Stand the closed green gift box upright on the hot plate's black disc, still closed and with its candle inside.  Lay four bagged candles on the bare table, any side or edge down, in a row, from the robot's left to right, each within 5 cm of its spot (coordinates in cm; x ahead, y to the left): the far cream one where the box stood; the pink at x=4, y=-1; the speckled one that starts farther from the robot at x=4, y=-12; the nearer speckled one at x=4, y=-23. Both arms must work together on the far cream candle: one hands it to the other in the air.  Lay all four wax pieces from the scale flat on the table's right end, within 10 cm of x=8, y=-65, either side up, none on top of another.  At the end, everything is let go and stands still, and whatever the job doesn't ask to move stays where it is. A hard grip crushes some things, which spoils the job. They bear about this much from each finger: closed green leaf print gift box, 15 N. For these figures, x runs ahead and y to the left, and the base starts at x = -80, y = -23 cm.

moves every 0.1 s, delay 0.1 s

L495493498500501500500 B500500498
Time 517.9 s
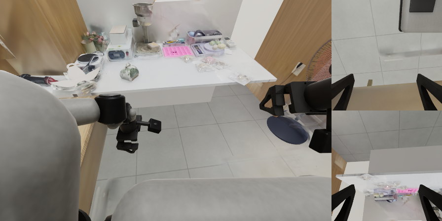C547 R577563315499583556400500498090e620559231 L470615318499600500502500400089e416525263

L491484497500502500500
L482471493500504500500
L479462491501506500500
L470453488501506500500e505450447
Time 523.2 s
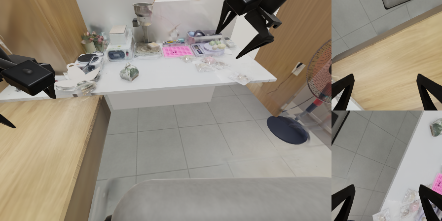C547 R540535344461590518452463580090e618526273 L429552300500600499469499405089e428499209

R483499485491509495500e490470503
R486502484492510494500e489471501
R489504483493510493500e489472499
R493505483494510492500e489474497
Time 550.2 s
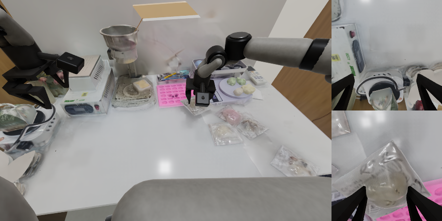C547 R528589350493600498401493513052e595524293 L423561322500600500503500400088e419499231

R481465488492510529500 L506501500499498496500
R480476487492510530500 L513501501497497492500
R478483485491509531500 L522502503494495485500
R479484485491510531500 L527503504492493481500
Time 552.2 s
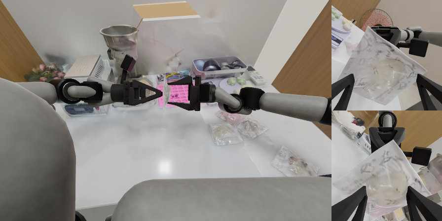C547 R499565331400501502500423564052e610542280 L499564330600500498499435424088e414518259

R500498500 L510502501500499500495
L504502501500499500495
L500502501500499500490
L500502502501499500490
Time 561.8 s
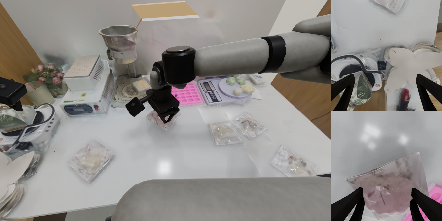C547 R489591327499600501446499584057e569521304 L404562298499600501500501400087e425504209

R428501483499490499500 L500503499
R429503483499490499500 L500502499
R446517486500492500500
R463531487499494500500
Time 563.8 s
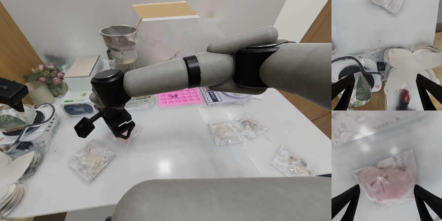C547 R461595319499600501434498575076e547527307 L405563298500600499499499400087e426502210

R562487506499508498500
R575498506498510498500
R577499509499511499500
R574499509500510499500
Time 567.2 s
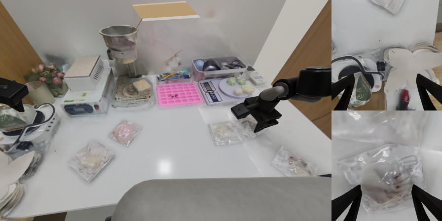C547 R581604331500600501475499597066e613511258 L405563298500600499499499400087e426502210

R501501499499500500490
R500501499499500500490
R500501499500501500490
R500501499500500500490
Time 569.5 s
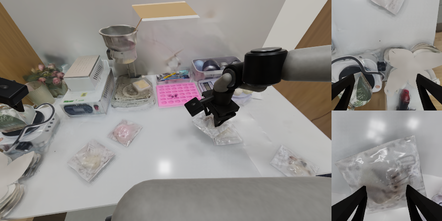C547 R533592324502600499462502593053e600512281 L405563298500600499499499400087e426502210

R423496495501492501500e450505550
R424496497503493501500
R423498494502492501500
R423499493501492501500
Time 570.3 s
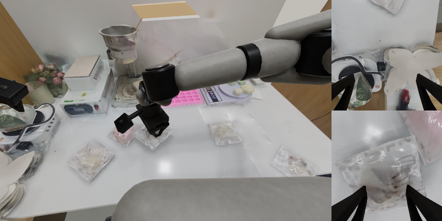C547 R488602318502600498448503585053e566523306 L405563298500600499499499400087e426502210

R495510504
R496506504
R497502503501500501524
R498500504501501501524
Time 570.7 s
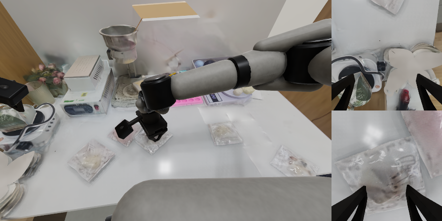C547 R487605318501600499448501585060e565526307 L405563298500600499499499400087e426502210

R498499503501501501517
R498499504
R499499503
R498499503
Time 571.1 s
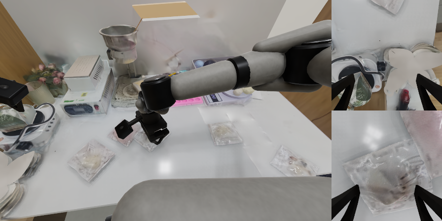C547 R487605318501600499448501586076e565526307 L405563298500600499499499400087e426502210

R499499503
R499499503
R499499502
hold
hold
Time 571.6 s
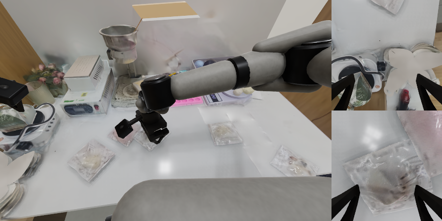C547 R487605319500600500449500586076e565525306 L405563298500600499499499400087e426502210

R500492500
R500485500
R505471498
R512462496
R536471490499503499500
R557484486499505499500
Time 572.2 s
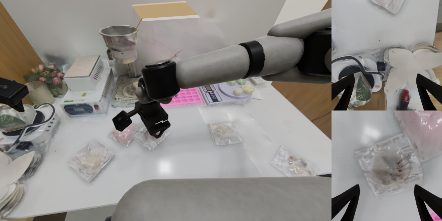C547 R491592318499600502448498586076e572519302 L405563298500600499499499400087e426502210

R570495482498506498500
R570497485500506499500
R568497484500506500500
R568497484500506500500
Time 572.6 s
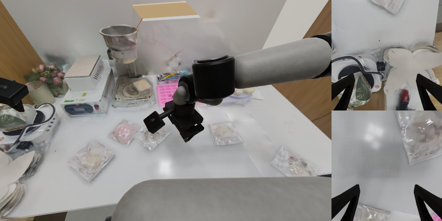C547 R518591311500600499455500589076e593511287 L405563298500600499499499400087e426502210

R568495486501506500500e539468423
R568494486501506499500e528467414
R567492487501507500505
R566492485501506500505
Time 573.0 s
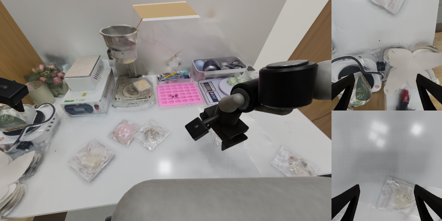C547 R544590306500600500461500592078e606503258 L405563298500600499499499400087e426502210

R567494483500507499500
R567494482501507500500
R567494483501506500500
R569495483500507499500
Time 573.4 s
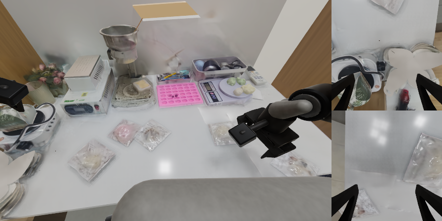C547 R570589299500600500467500594080e608504226 L405563298500600499499499400087e425502210

R566497482500507500500
R565499481500506500500e487521455
R554509483499505500500e492516473
R543514491501504499500
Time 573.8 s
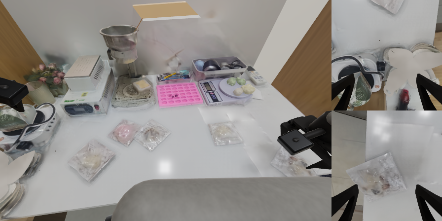C547 R596591292500600499476501597080e605509209 L405563298500600499499499400087e425502210

R521516497
R507520496
R500513497
R499504500
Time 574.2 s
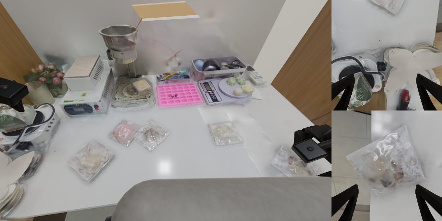C547 R602597291501600500477500597080e604510208 L405563298500600499499499400087e425502210

hold
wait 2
R499509500
R500518499
R500522497
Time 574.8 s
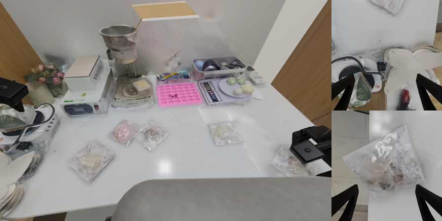C547 R602600292500600501476499597080e605509210 L405563298500600499499499400087e425502210

R501519498
R500510500500500500495
R499504499499500500495
R500500500500500500490
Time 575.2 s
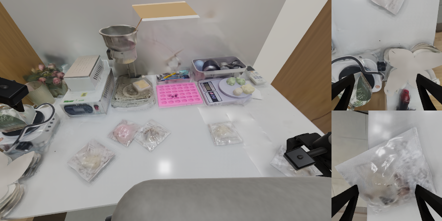C547 R602605291500600500476500597075e606508214 L405563298500600499499499400087e425502210

R500500500500500500490
R500500500500500500490
R500500500500500500490
R500500500500500500490
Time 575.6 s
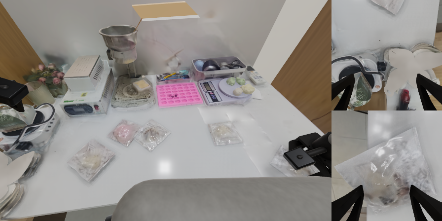C547 R602605291500600500476500597059e606508214 L405563298500600499499499400087e425502210

R500500500500500500490
R500500500500500500490
R500501499500500500490
R500501499500500500490
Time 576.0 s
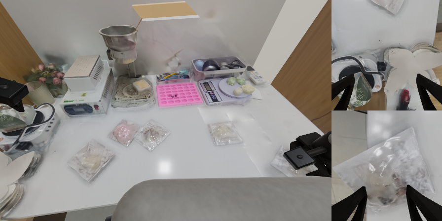C547 R602605291500600500476500597053e606508214 L405563298500600499499499400087e425502210

R500501499500500500495
R500501500500500500495
R500501500500500500495
R500500500500500500505
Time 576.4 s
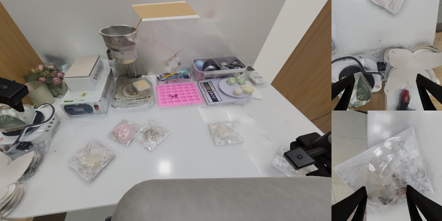C547 R602605291500600500476500597053e606508213 L405563298500600499499499400087e425502210

R500500499
R500500500
R499491500
R499481499
R492465502
R485454508
R461467515
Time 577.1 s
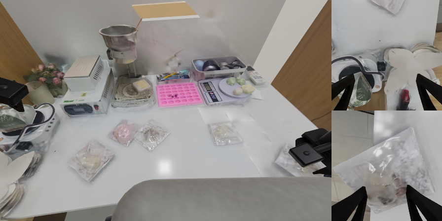C547 R600594292501600500475501597053e605509211 L405563298500600499499499400087e425502210

R444485520
R430496521
R430499522
R431501522
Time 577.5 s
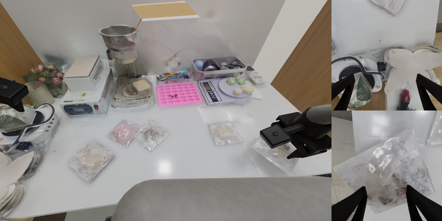C547 R577590300501600501478499598053e607505223 L405563298500600499499499400087e425502210

R430501522
R429503519498497501500
R428503518498497501500
R428504517498498501500e472499589
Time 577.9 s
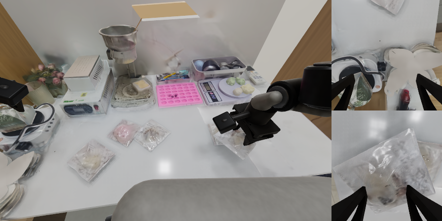C547 R550590309501600502478499597053e605500255 L405563298500600499499499400087e426502210

R428504517498498501500e463504583
R431504520
R429505519
R448522509
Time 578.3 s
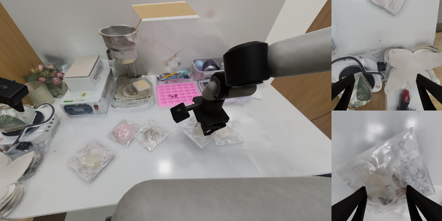C547 R524591318501600502477499597053e592504283 L405563298500600499499499400087e426502210

R464533503
R484532498
R493524497
R497514498
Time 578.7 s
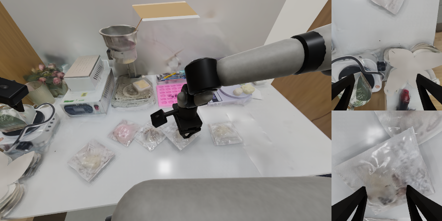C547 R515602319500600500476500597053e583513296 L405563298500600499499499400087e426502210

R498509500
R499504501501500500524
R499501501501500500524
R498499500500499500516
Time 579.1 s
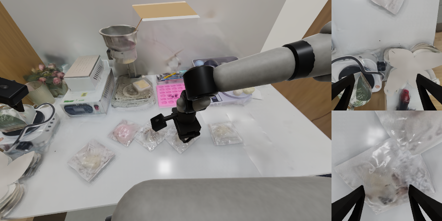C547 R515605319500600500476500597074e583515297 L405563298500600499499499400087e426502210

R498499500
hold
hold
R499492499
R499485499
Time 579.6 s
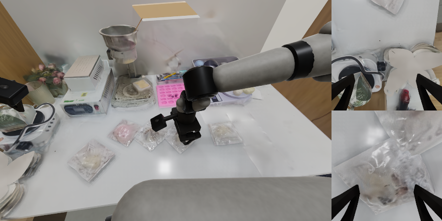C547 R515604319501600500476500597076e583513296 L405563298500600499499499400087e426502210

R501470501
R503458502
R519456516500502500500
R535462527
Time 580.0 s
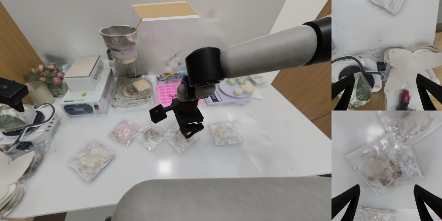C547 R516591320500600499474501597076e585506290 L405563298500600499499499400087e426502210

R550473540501504500500
R556482543501504500500
R557488541500504500500
R556488540500503500500
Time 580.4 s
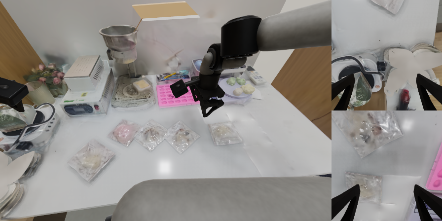C547 R535582337500600500477500597076e592500280 L405563298500600499499499400087e425502210

R555487541501503500500
R555488540500503500500
R553489540
R553490539499503500500
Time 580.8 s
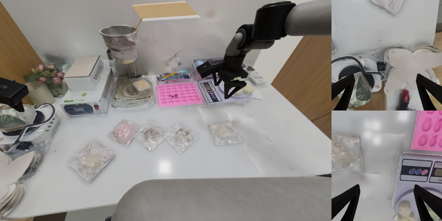C547 R556577354500600501480499598076e596501278 L405563298500600499499499400087e425502210

R553491538499503500500
R552491538499503500500
R544493534
R535495529
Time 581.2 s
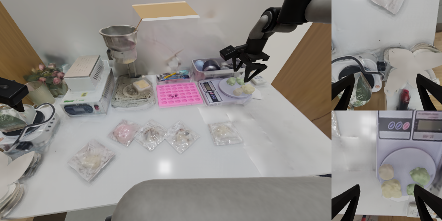C547 R578572371501600501484499599076e597505282 L405563298500600499499499400087e425502210

R524499520499500500500
R516500514
R506501505
hold
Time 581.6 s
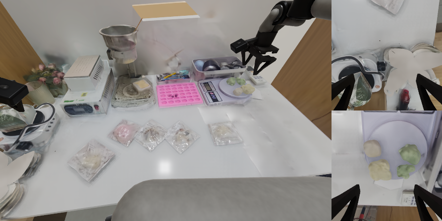C547 R586570377501600501485500599076e595508286 L405563298500600499499499400087e425502210

hold
hold
R496505494499499501496
R492509489500497501500
R489517483500496500490
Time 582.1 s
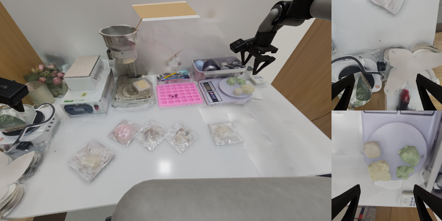C547 R583572375501600499481501598072e596508285 L405563298500600499499499400087e425502210

R490522480501496500492
R491524484501497501491
R493525489501498501500
R497522495
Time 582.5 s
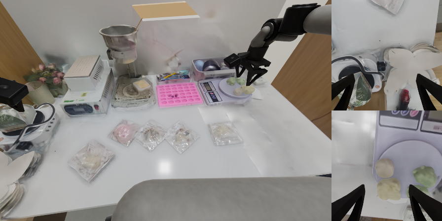C547 R579581369501600500475500597059e598508283 L405563298500600499499499400087e425502210

R500520496
R500510499
R500503500
hold
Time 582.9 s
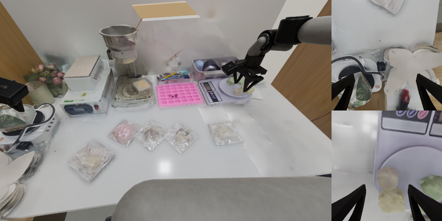C547 R579586367501600499475501597059e599510283 L405563298500600499499499400087e425502210

hold
hold
R501510501
R501519500
R501524498
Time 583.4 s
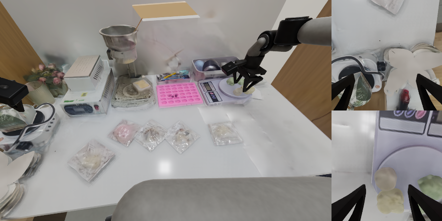C547 R579589368500600500476500597059e599510283 L405563298500600499499499400087e425502210

R501522499
R499511501501499500495
R499504501501499500495
R500500501500500500490
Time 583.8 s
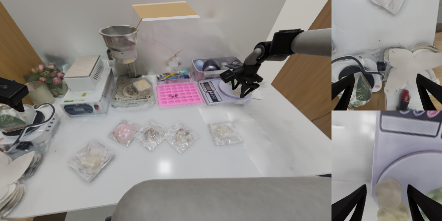C547 R579594367500600500476500597054e599513284 L405563298500600499499499400087e425502210

R500500502500500500490
R500500501500500500490
R500501500500500500490
R499501500500500500490
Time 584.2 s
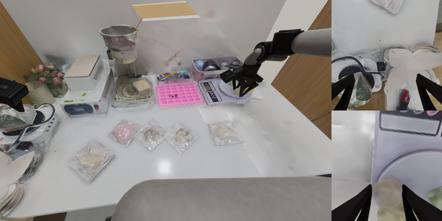C547 R579594367500600500476500597037e599513284 L405563298500600499499499400087e425502210

R499500501500500500490
R499501500500500500490
R499501500500500500495
R499501500500500500495
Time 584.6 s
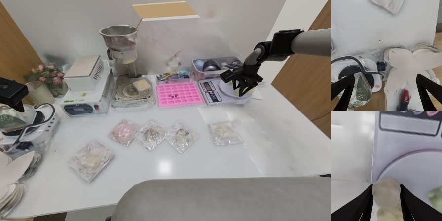C547 R579594367500600500476500597036e599513284 L405563298500600499499499400087e425502210

R500501500500500500495
R500500500500500500505
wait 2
R500491500
R500481500
R505466495
R509453491
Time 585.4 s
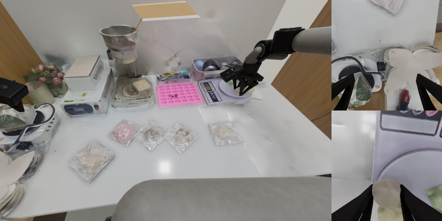C547 R579590367501600499475501597036e600510281 L405563298500600499499499400087e426502210

R528465474
R543485458
R553502447
R553504448
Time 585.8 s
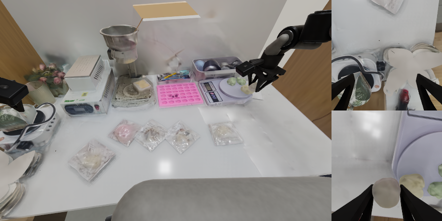C547 R592584353501600498475502597036e605504268 L405563298500600499499499400087e425502210

R550499451
R550499452
R551501450
R551502450
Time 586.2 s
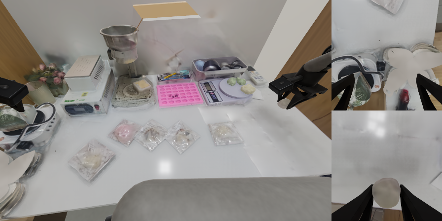C547 R611585333500600499475501597036e610503250 L405563298500600499499499400087e425502210

R547511454
R544520456
R529532470
R516540482
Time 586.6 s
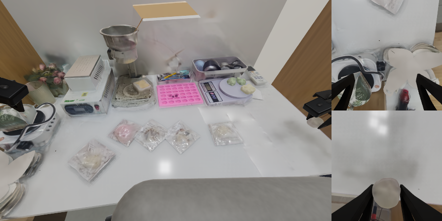C547 R628593317501600500476500597036e611503241 L405563298500600499499499400087e425502210

R504532495
R500523498
R501513501
R502508501
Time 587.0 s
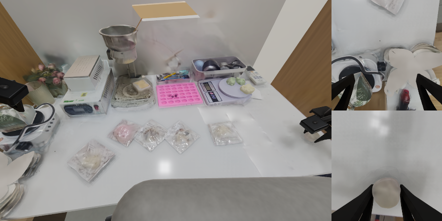C547 R628603316500600500476500597036e612505243 L405563298500600499499499400088e425502210

R502504500500500500518
R503501499500500500518
R502500500501500500513
hold
